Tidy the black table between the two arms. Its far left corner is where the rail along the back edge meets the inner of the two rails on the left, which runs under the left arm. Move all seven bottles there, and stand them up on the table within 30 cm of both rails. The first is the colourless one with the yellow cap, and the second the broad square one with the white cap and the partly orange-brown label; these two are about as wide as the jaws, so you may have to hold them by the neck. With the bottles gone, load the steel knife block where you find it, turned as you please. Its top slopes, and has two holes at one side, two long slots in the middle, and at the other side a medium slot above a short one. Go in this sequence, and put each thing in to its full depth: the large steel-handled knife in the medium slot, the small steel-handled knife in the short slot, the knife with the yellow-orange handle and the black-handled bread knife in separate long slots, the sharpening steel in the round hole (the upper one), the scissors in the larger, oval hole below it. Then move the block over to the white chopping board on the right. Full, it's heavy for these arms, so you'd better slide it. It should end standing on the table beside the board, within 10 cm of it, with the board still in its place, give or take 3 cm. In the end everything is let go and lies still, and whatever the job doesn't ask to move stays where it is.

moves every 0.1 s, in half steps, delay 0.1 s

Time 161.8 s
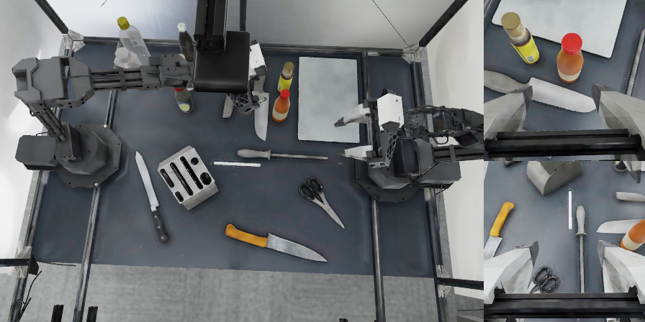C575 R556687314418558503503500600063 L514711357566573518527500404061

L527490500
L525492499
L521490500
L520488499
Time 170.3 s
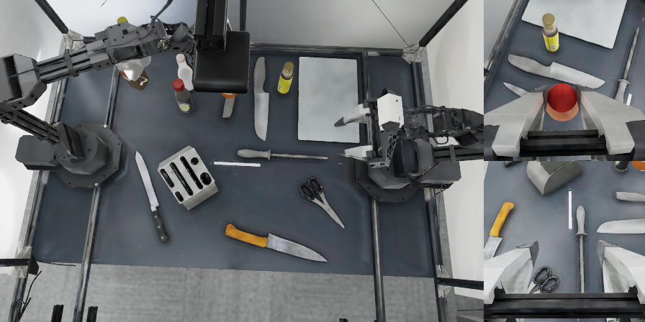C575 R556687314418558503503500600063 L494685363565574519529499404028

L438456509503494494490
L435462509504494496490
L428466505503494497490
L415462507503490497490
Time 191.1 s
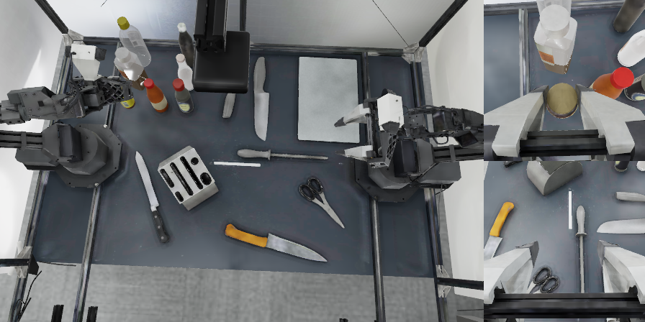C575 R556687314418558503503500600063 L412711365506572569600500491028

L501532525
L506536517502500504490
L505540515
L505530513
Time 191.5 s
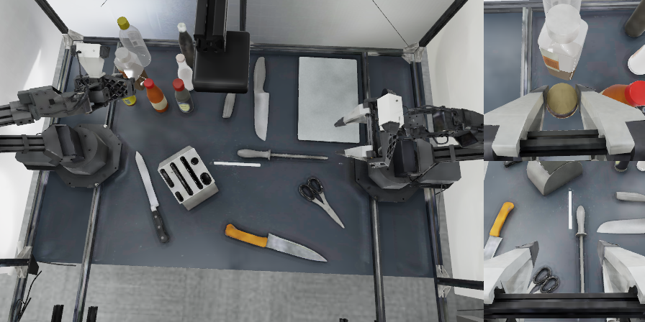C575 R556687314418558503503500600063 L411718369504572569600500494028

L505522510
L504522504
L504520504
L506518503
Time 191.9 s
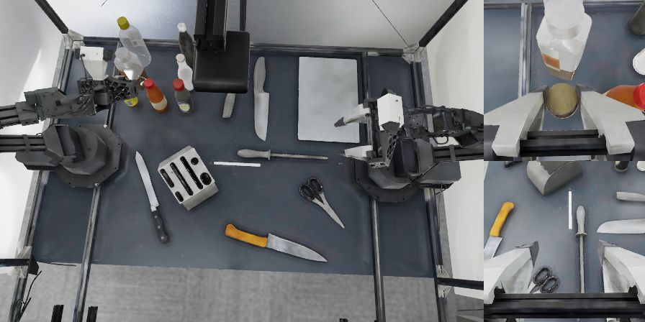C575 R556687314418558503503500600063 L411722370504572569600500495028

L506518503
L506520503
L506516503
L506510503
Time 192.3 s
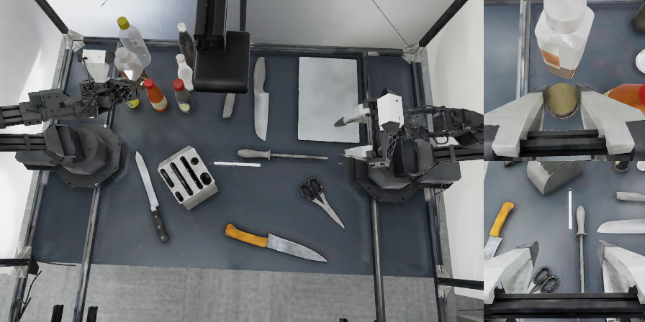C575 R556687314418558503503500600063 L411725370503572569600500495028

L504504501
L503502503
L506500503
L506500503
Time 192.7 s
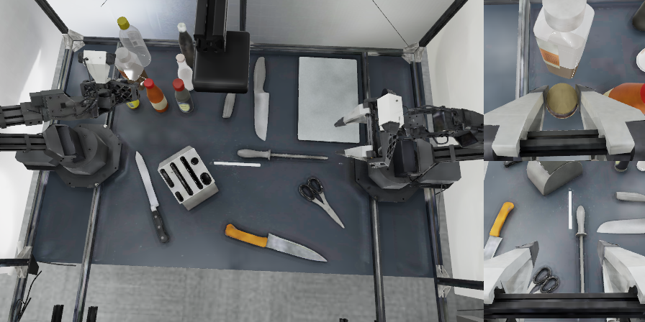C575 R556687314418558503503500600063 L411726370503572569600500495028

L504500501
L504498501
L504496501
L504498501
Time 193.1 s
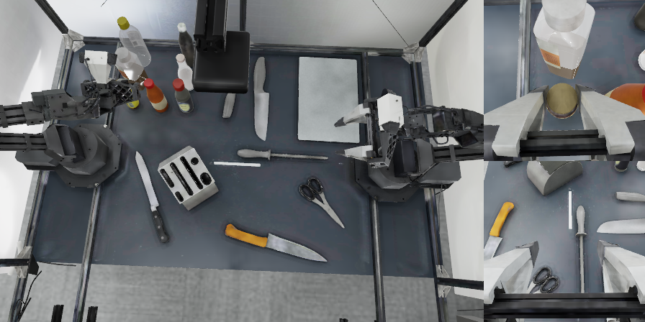C575 R556687314418558503503500600063 L411726370502572569600502495028

L504498501
L506498500
L503496500
L504496501
hold
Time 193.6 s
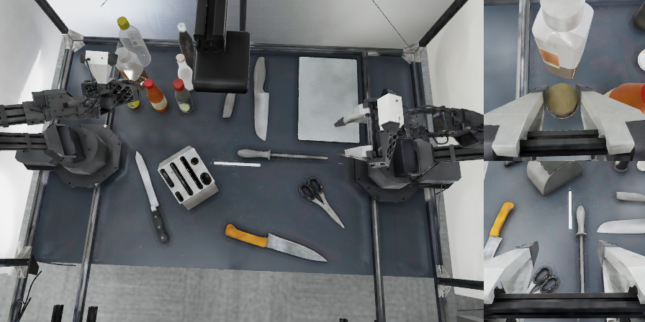C575 R556687314418558503503500600063 L412726370503572569600502494028

hold
hold
hold
L500500500500500500535
L500500500500500500535
